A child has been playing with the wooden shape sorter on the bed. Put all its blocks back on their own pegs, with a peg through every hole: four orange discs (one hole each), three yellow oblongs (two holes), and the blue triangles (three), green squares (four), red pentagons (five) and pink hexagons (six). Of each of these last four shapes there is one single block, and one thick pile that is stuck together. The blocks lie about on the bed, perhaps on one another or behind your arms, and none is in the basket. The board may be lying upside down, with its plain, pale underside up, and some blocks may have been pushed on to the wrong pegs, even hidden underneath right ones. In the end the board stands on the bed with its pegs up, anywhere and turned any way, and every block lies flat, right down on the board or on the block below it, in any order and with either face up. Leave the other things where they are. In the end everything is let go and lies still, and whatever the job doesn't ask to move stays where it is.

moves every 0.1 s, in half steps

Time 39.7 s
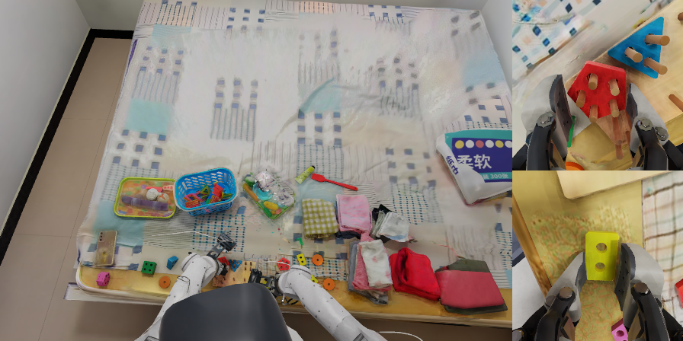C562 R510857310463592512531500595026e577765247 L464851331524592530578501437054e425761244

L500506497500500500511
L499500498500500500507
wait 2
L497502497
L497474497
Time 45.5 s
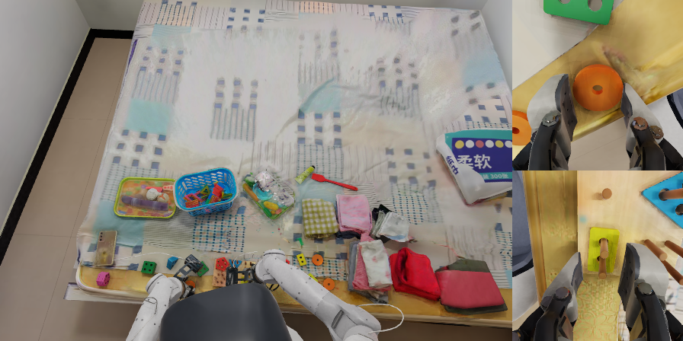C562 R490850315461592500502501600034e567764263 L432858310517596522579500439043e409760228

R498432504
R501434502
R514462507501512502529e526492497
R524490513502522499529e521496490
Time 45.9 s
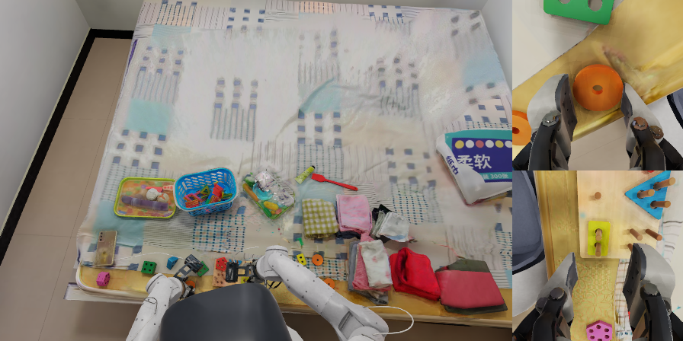C562 R491838316461592503508500600051e572763262 L432858310517596522579500439043e409760228

R548510520499538496519 L503474500
R559512526497552497500 L508448501
R574516529495558494500 L542438509502520499500
R574518529495562494500 L569440510502540499500
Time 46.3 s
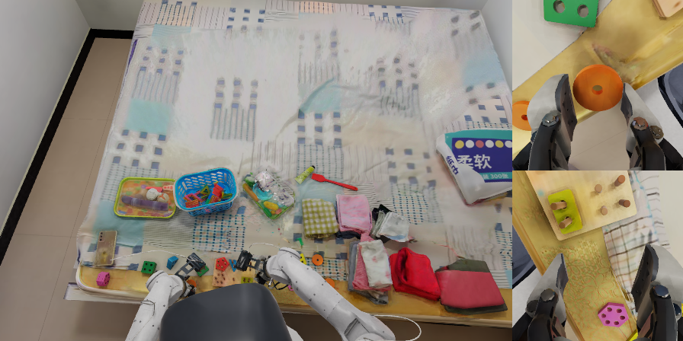C562 R503841322468594515544501590062e575763257 L436849310518596519574500432043e409759226

R577520532495564494500 L591440515502548499500
R578522531495562494500 L598440520502550499500
R575522531496562495500 L598458520502546499500
R571522529495560497500 L592474519503544497500
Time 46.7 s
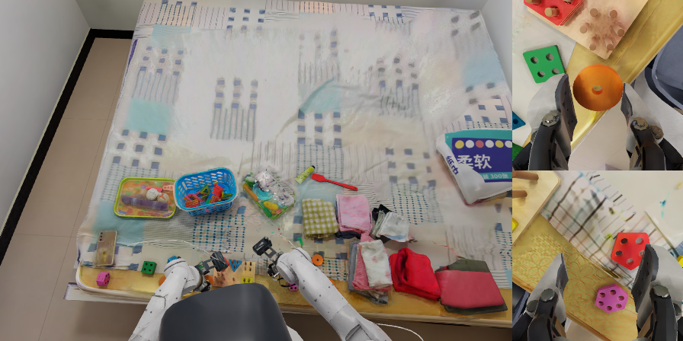C562 R519845329481595524579501561062e575765252 L454840312524596512547500412043e411760234

R559520521495548497500 L598490514502550499500
R550516518497540497500e478510487 L608496516502554499500e512492589
R529520510499524498500e478510490 L597498515502546499500e507486589
R514526501497510500500 L566502513501540502500
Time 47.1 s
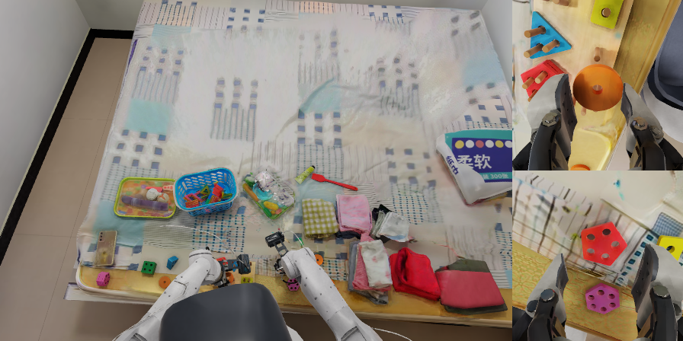C562 R526849332488596525591500541062e571766251 L472840314527596504515500401043e413759248

R507518499 L536514506501522502500
R504506502 L521520506501508502500
R502498506 L507514502e492490525
R501498504 L507502502e488492520
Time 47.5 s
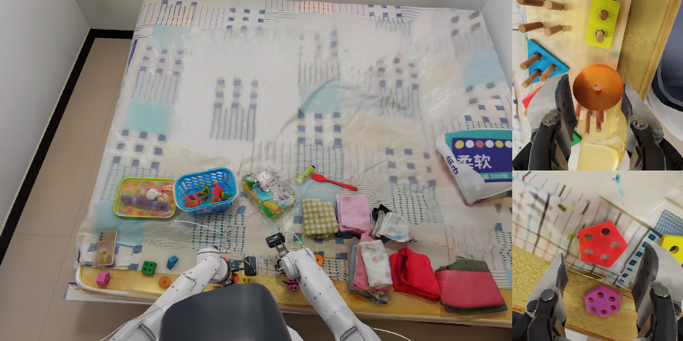C562 R527850332489596524591501540062e571766251 L476843314527596502509500400043e414758253

R501498504 L498498504
R501500504
R503500503 L503498503
R503500503 L503498503
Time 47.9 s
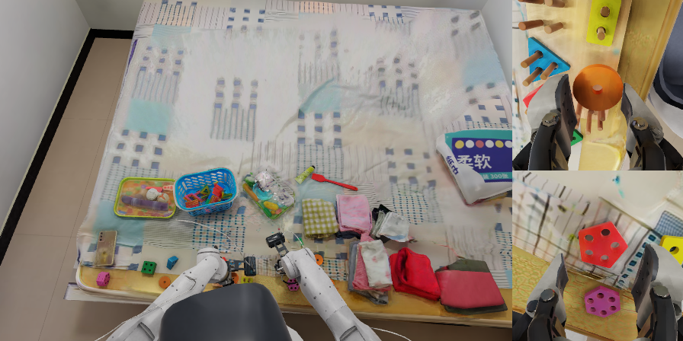C562 R527850332489596524591501540062e571766251 L476843315527596502509500400043e413757254

R503498503 L503498503
L503498503
L503498503
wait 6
R502518499 L502504499
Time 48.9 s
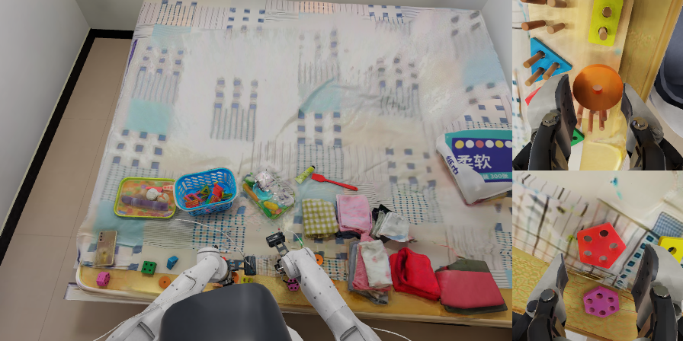C562 R527850333489596525592500540062e570767251 L476843315527596502508500400043e413757254

R502536499500502500500 L502510499
R500540497 L500512500
R497534497 L498510501e487490519
R497518500499500498494 L498508501e484490521
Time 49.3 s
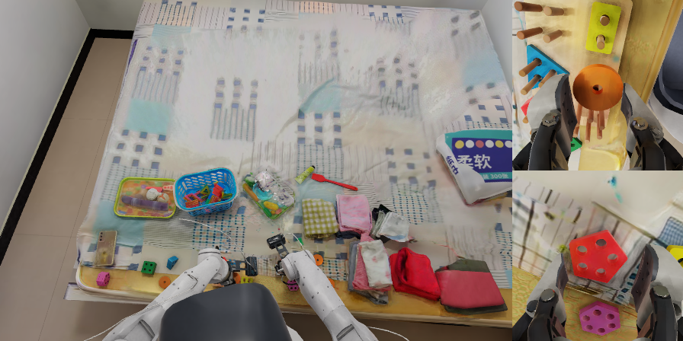C562 R528857332489596525592500539062e568767252 L477844315528596502509500400043e413756256

R497508497499500498494 L488508502
R497500500500500500488 L492510499
R496502498500500500488 L493512501
R496502498500500500488 L492512499
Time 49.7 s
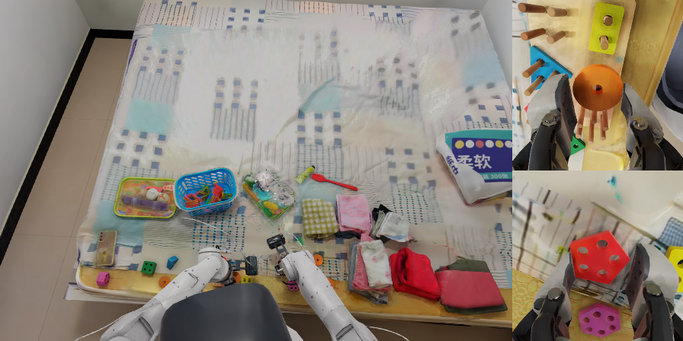C562 R528857333489596526592500539049e568767252 L478845316529596503508500400043e412756258

R496502498500500500488 L489512496e494496508
R497502497500500500488 L488512495e492496506
R497502497500500500494 L486512493
R496502495498498501494 L486510493
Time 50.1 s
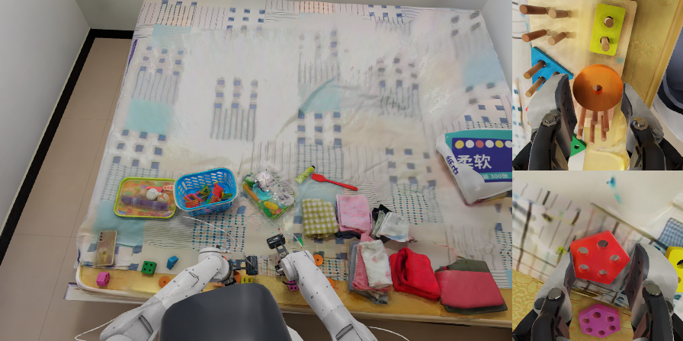C562 R528857333489596526592500539048e568767252 L478845316529596503508501400043e412755259

R496502495498498501494 L486510493
R497502497500500500504 L486510493
L486510493
R499502496 L486510493
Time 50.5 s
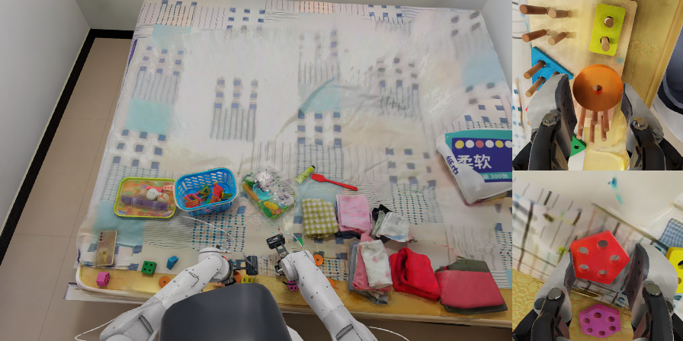C562 R527857333489596526592500539048e568767252 L478845316529596503508501400043e412755259

R497502497 L486510493
L486510493
L486510493
L486510493
L486500493
L486492493
L492492496
L497496500502500496500
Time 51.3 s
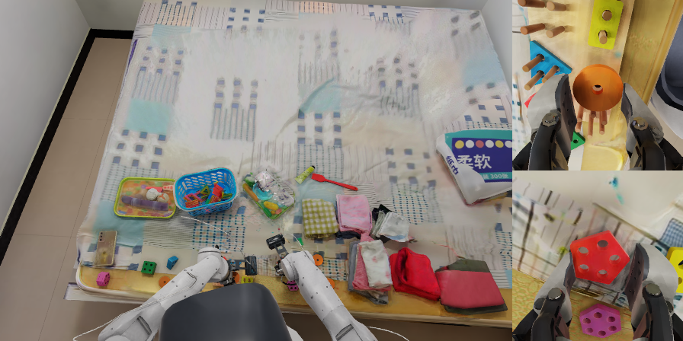C562 R527857333489596526592500539048e568767252 L477843315528596503508501400043e411755259

L496502498e484492509
L493506498e488490513
L494506500
L493508498
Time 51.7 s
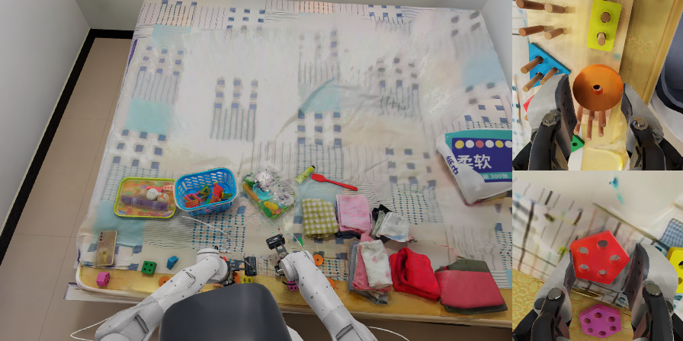C562 R527857333489596526592500539048e568767252 L477844315529596503508501400043e409754260

L492510499
L491508502
L496506501
L502504499e497494513
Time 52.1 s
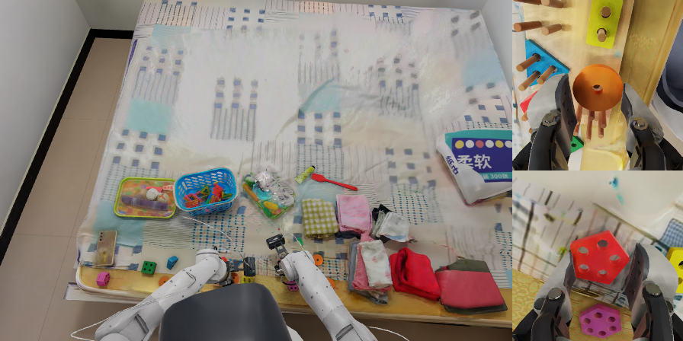C562 R527857333489596526592500539048e568767252 L476845315529596503508501400043e409754260

L503506500e499494514
L495508504
L493506504
L497502503
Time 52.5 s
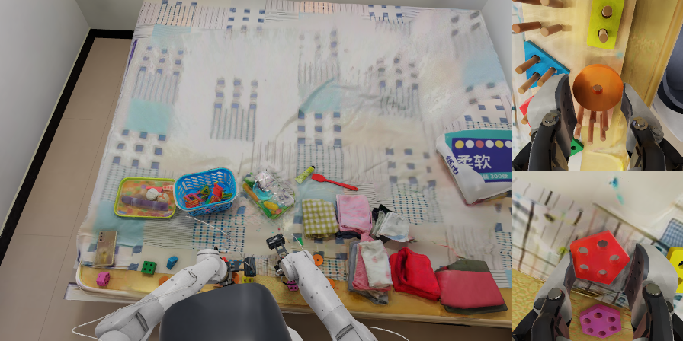C562 R527857333489596526592500539048e568767252 L476846315529596503508501400043e409753262

hold
hold
L500516500
L502532499
L500532497
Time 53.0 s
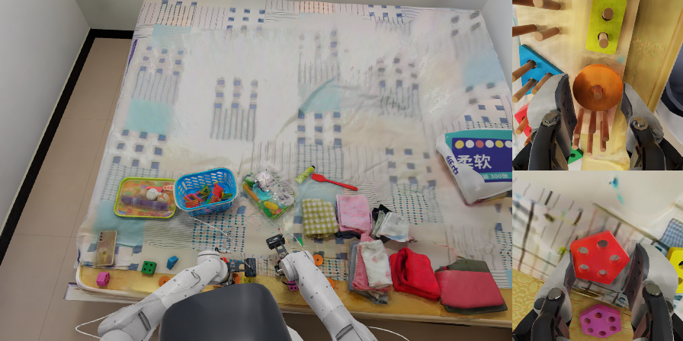C562 R527857333489596526592500539048e568767252 L477850315529596503508501400043e410753262

L502526499
L500512500500500500514
L500504500500500500507
hold
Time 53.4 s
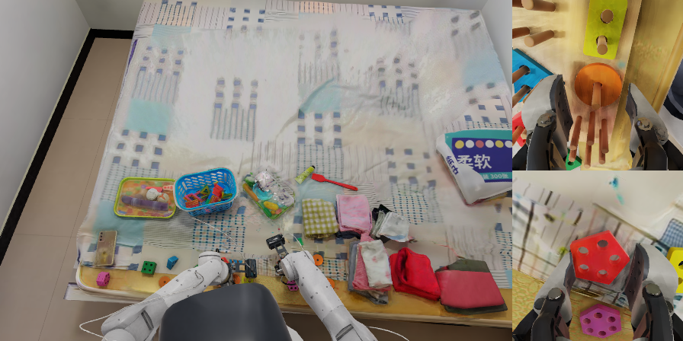C562 R527857333489596526592500539048e568767252 L477852315529596503508501400052e412753263

hold
hold
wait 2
L500470500
L500440500
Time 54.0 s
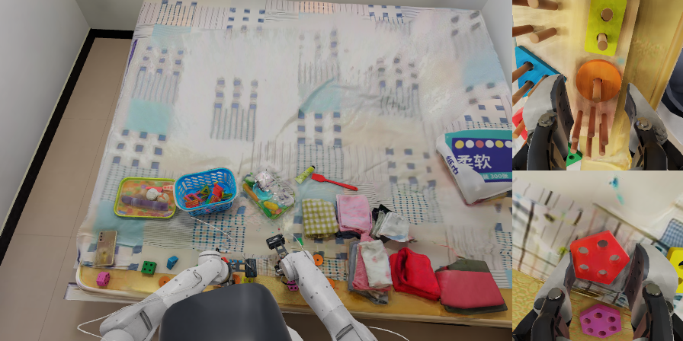C562 R527857333489596526592500539048e568767252 L477849315528596503508501400050e410753262

L498432501
L494440500
R496478498 L469470503500488500509
R493454498 L447494505500476500509
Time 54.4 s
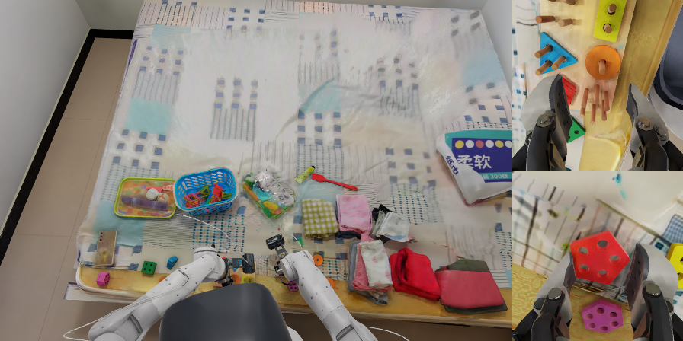C562 R527855332490596525592500539048e568767252 L474839316529596505514501401055e404752259

R469440503501488502500 L403506509498458501506
R447442505501478502500 L377502515497446500500
R414440507503468500500 L354504519498440501500
R393438509503462500500 L354504519498438501500
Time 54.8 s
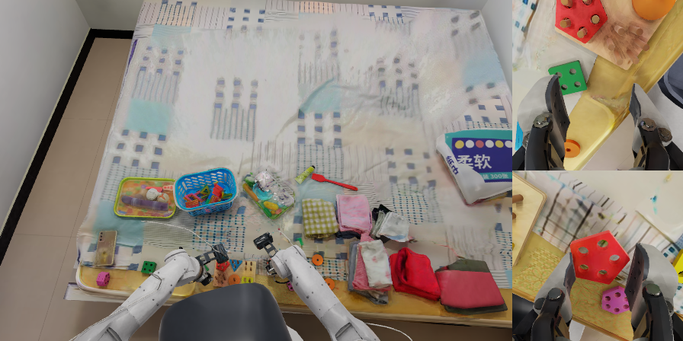C562 R517846331487597522586500552048e568767254 L453839320526596514546501411058e394751251

R374448509503456503500 L352506517498438501500
R374462509504454502500 L354506519498438501500
R373480505503454500500 L352506517498438501500
R373492505500454500500 L350506517498438501500
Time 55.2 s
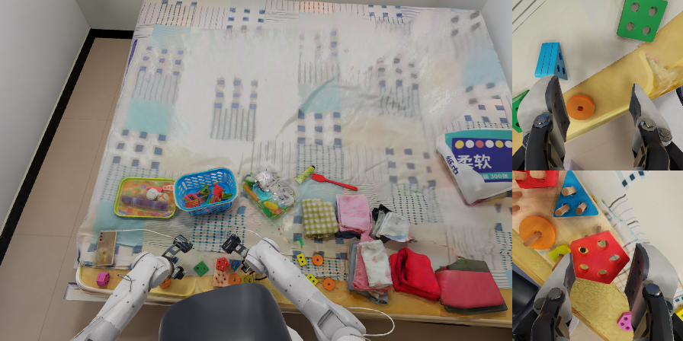C562 R487839331478596516561501580048e555766264 L420840325516596524583500445058e386748243

R383496507500458500500 L352508517498440501500
R394494508503462500500 L357510516498442501500
R420498507503470500500 L384514511498452501500
R440502506502478499500 L407518508498462501500
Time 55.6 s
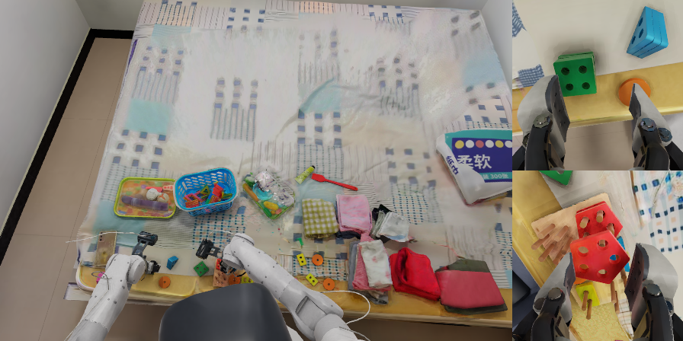C562 R467839331474596510539501592048e541762273 L395843328506596527598500479058e384747241

R471512506502490499500 L449522504499478498500
R487520506 L475524505500490500500
R501516504 L494516502
R501502504 L500506500
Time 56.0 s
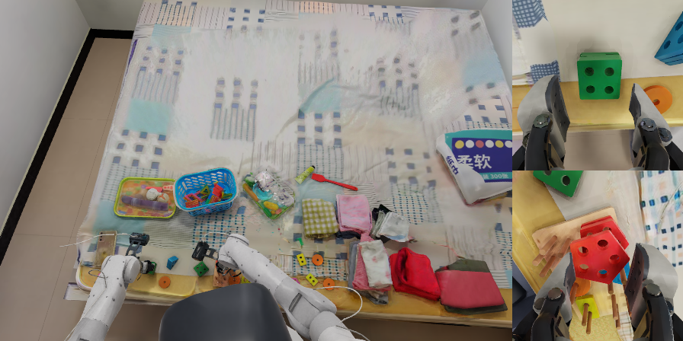C562 R465843331474596510536500593048e537761275 L390846329503596527599500486058e385748242

R500494506
R500494506
R500494506
R500496506
R500496506
R501496504
R501496504
R501496504
R501498504
R501498504
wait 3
R501502504 L500518497500502500500
R501506504500504500500 L500536494499504498500
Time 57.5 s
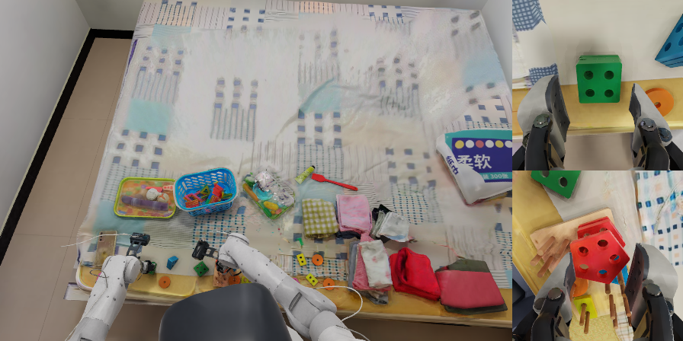C562 R465842332474596510536500593048e537760275 L390849329504596527599500485058e386748243

R500506503 L501540492
R500504500 L497534497
R500506500 L500518500500500500494
R499508498 L500506500500500500494
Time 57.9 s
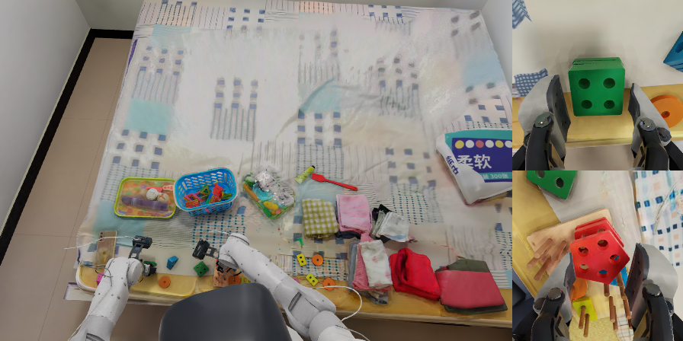C562 R465844332474596510538500593048e537760275 L390854328505596527599499484055e389749246

R500508497 L498500501500500500488
R497508497 L500500500500500500488
R499510498 L500500500500500500488
R499510498 L500500500500500500488
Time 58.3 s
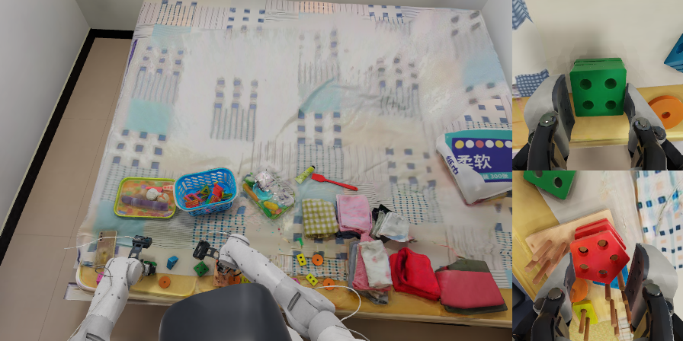C562 R465845332474596510538500593048e536760275 L390854328505596527599499484048e389749246

R497504500 L500500500500500500494
L500500500500500500494
L500500500500500500494
L500500500500500500504
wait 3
R500502500
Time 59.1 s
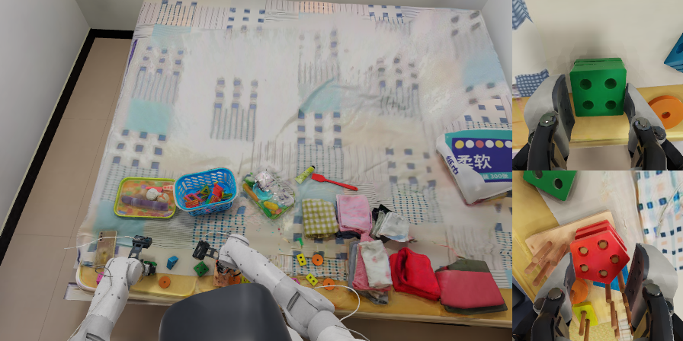C562 R465845332474596510538500593048e536760275 L390854328505596527599499484048e389749246

R501504502
R501502502500502500514
R500500500500502500511
R500500500500500500507
